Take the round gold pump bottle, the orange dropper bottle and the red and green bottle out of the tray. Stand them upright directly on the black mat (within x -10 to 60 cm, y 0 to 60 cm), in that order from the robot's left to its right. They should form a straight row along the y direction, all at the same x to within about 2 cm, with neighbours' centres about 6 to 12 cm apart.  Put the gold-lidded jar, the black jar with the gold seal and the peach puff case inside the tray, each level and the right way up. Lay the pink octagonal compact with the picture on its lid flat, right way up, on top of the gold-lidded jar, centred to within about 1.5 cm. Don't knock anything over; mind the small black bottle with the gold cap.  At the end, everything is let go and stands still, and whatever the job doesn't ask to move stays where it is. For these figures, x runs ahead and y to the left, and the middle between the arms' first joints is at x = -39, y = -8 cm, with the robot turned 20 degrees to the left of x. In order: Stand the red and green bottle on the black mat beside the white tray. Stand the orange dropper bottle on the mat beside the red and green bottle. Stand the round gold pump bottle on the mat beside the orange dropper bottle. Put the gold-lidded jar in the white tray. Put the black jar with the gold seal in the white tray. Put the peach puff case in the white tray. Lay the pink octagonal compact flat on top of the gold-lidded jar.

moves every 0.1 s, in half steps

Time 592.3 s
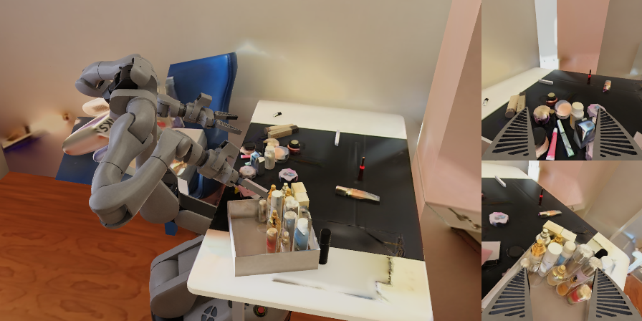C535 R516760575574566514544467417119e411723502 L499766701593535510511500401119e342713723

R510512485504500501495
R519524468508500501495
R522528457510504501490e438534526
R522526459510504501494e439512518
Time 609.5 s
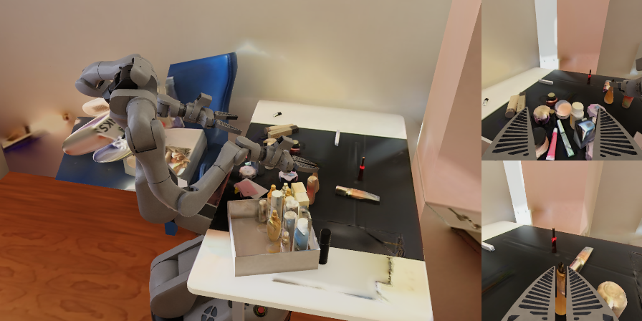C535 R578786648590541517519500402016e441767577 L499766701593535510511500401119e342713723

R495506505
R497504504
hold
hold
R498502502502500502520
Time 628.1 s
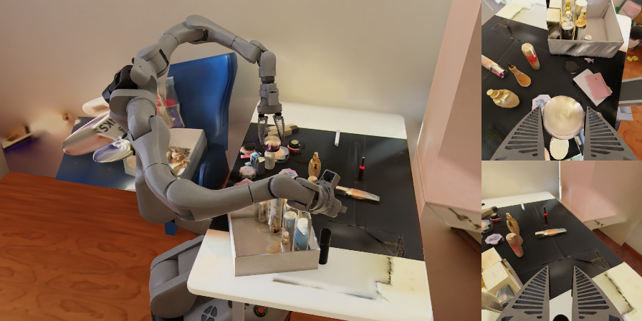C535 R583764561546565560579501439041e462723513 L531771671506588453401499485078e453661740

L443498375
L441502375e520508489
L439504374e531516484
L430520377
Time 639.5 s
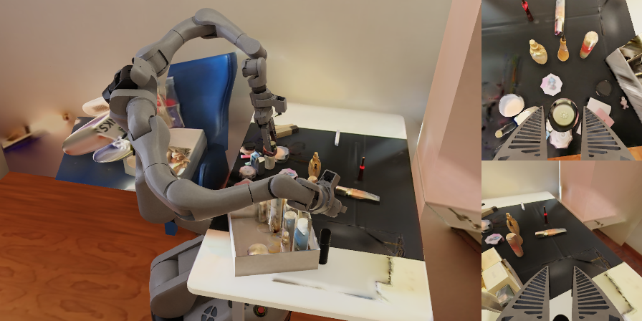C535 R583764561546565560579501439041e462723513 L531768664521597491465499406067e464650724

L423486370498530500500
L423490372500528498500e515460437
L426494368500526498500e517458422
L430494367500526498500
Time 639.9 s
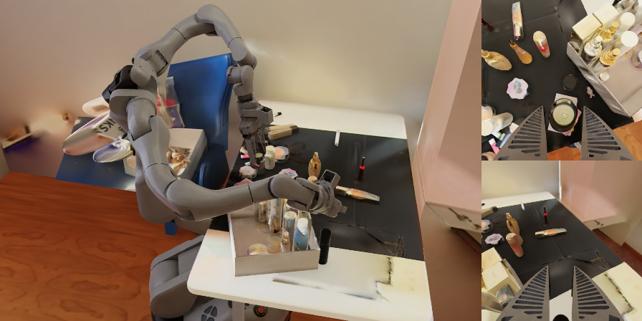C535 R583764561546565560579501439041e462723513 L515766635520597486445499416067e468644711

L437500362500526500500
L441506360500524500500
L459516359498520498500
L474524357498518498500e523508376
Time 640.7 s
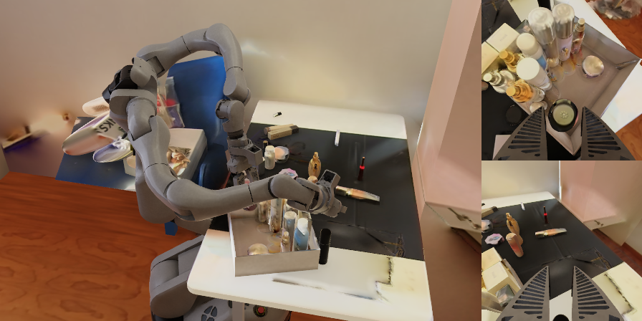C535 R583764561546565560579501439041e462723513 L508777589519596480429500430067e477650673

L494616473
L492606487e529580484
L493580493e521564495
L492560497
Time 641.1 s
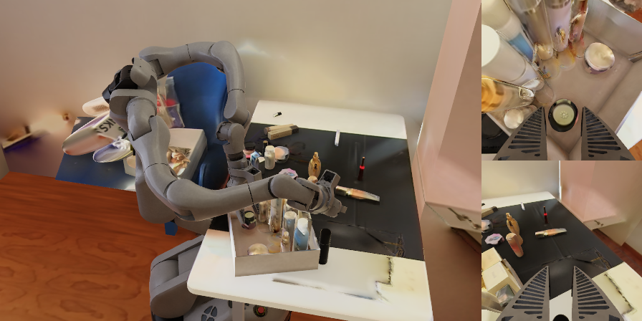C535 R583764561546565560579501439041e462723513 L507799586519596481428500430067e482665667

L496538497
L498526498
L500514498
L500504498
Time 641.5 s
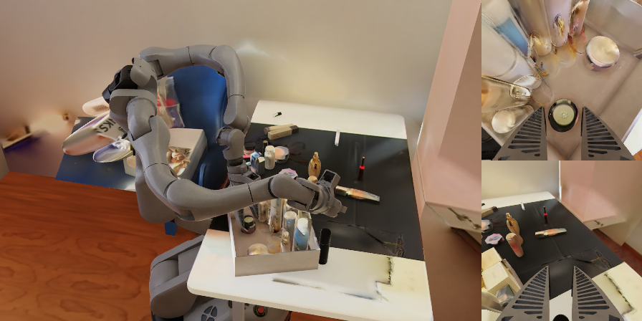C535 R583764561546565560579501439041e462723513 L507803585518596481428500430067e483668666

L502500498
hold
L502502500498500500514
L500502500498500500513
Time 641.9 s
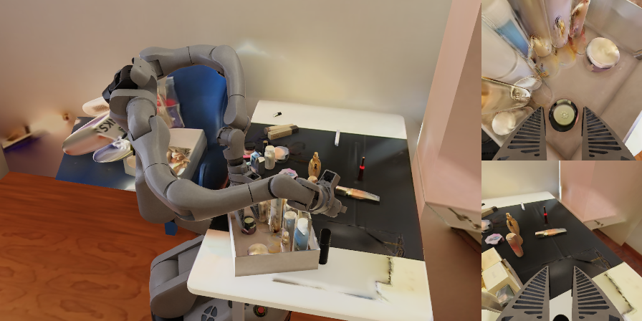C535 R583764561546565560579501439041e462723513 L507803585518596480428499430074e483668667

L498502502500500500510
hold
L495480503
L495456505
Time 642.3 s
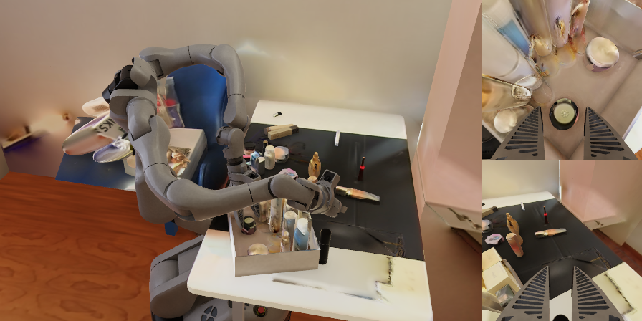C535 R583764561546565560579501439041e462723513 L507802586519596480428499430079e483668667

L495426509
L495412520
L507416551502502500500
L519424581504504503500
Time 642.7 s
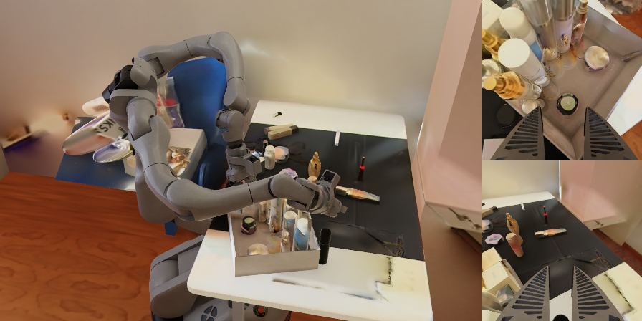C535 R583764561546565560579501439041e462723513 L507786592518597481427500431079e480656676

L529442613504504503500
L536456630502504502500
L542472643500496500500
L542480645496486497500e473510646
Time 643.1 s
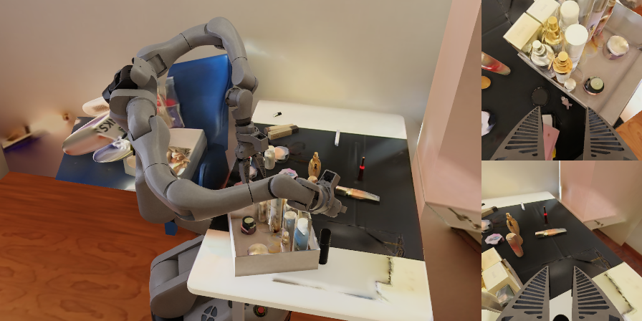C535 R583764561546565560579501439041e462723513 L513779614516597482427499432079e477650694

L541488643491474491500e461526662
L539496643486464486500
L539500641484456482507
L539500637483450477507
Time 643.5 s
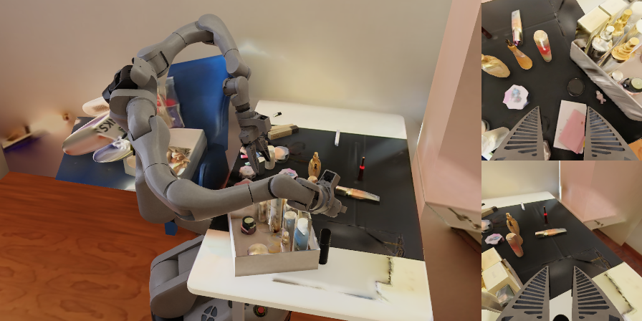C535 R583764561546565560579501439041e462723513 L522779646533592480446501416083e465657727

L539500637487446480508
L539504637490444484505
L546506636495444489506
L544510635497444495500
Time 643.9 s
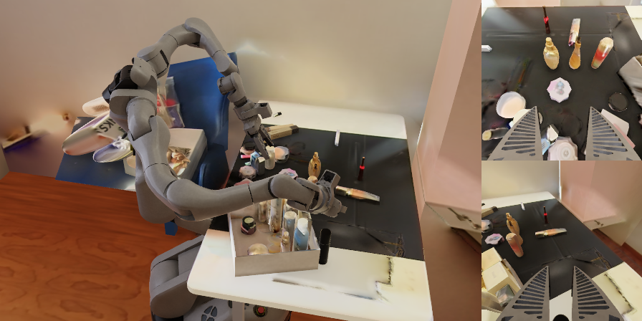C535 R583764561546565560579501439041e462723513 L529780669547588489477500403089e452665742

L548512634499444508506
L550516636499444520505
L553514623499450520506
L551512610497454520500
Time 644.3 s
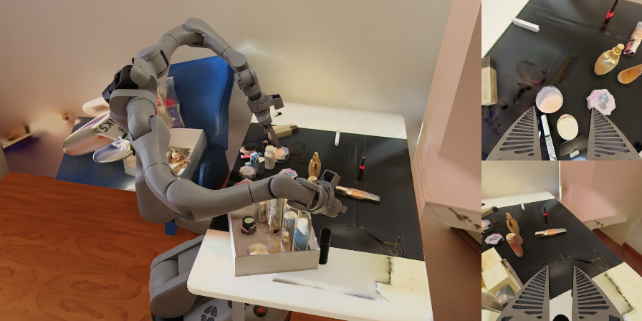C535 R583764561546565560579501439041e462723513 L540783698536593506519499402096e452665742

L534520573498470514500
L524526542499484506500
L506520513497494504500e514490486
L500508502e508486489
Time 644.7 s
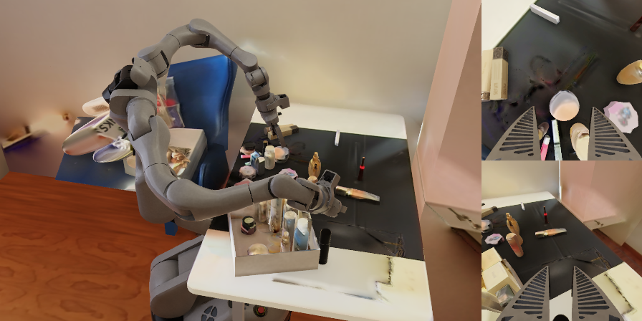C535 R583764561546565560579501439041e462723513 L543788706530595509529500404097e457665739

L508490497
L506492497
L503496496
L503496496
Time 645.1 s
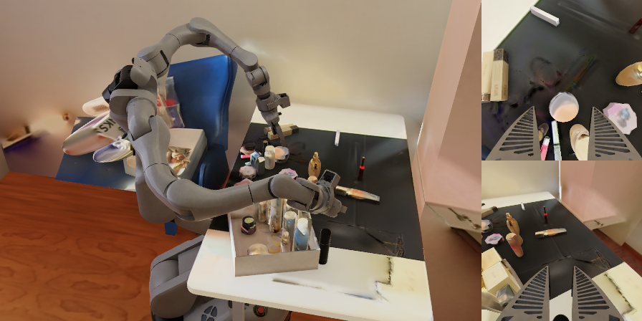C535 R583764561546565560579501439041e462723513 L543787706531595509529500404097e457664739

L503498496
hold
hold
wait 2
L506526503
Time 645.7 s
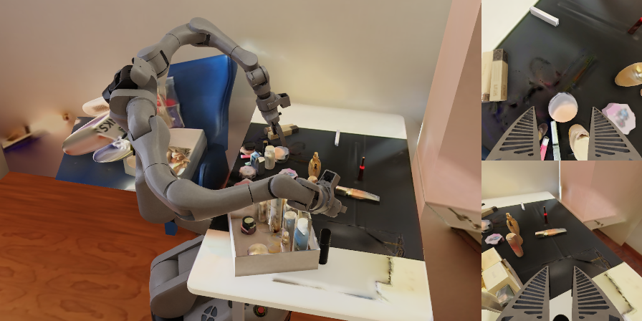C535 R583764561546565560579501439041e462723513 L544787705531595509530499404097e457664738

L509552505
L509570509
L505576509e533520478
L503564506e532514476
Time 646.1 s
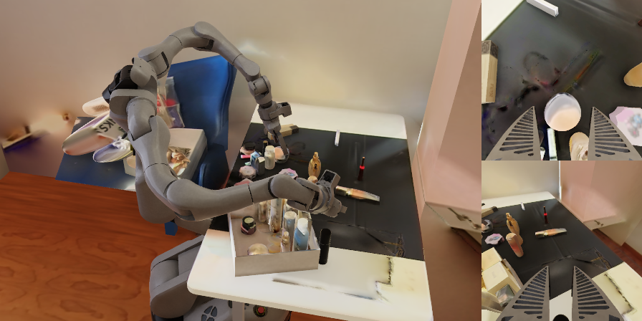C535 R583764561546565560579501439041e462723513 L546799706531595508530498405097e461668736

L507544505
L505526505
L497516506
L497506506502502500474
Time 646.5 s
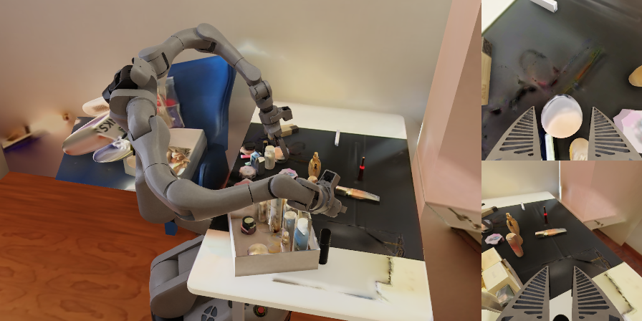C535 R583764561546565560579501439041e462723513 L547804706531595508530498405091e464669734

L497502506502502500474e508484487
L497502504502500500488e508484487
L497500504502500500492
L493502505502500502492
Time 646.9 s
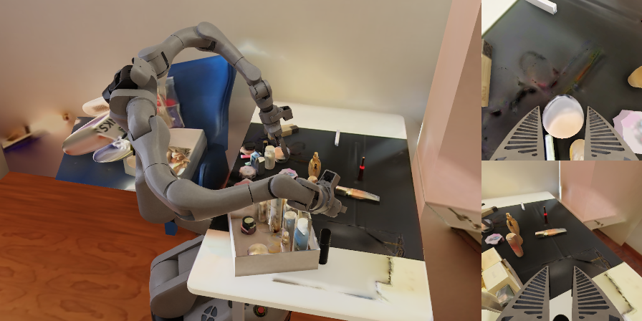C535 R583764561546565560579501439041e462723513 L547803706532594508529498404080e465668733

L494502503502500502492
L494502501
L496502501
L496502501
L496502501
L496502501
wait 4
L498480500500500500504
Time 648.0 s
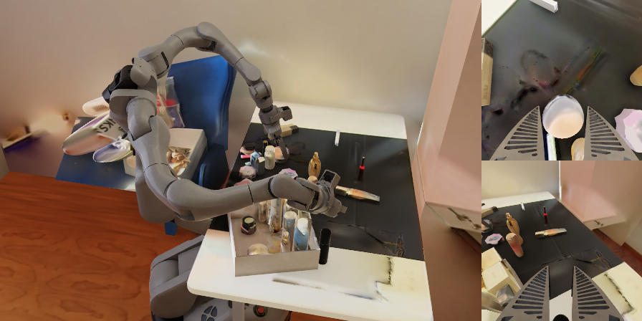C535 R583764561546565560579501439041e462723513 L546803706531595509530499404080e464667733

L500458500
L504422499
L506398497
L509374495
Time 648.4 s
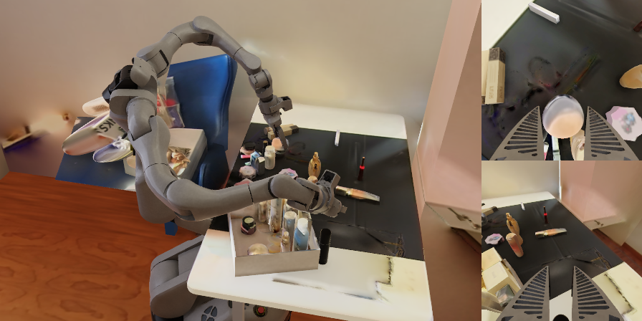C535 R583764561546565560579501439041e462723513 L545789706530595509530500405080e460660734

L507362493500504498500
L502368468501514496500
L497384447501522496500
L484412413500536498500e482438473
